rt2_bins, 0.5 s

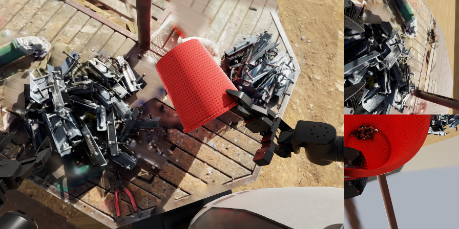R 342 -153 260, 78 61 14, 2 -25 97, 12. L 380 443 197, 75 -31 -58, -39 -92 0, 92. Camera 193 156 859, 20 -19 -96, -28 -95 13

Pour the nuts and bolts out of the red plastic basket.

0 113 124 129 133 110 128 255 128 128 128 128 128 128 0
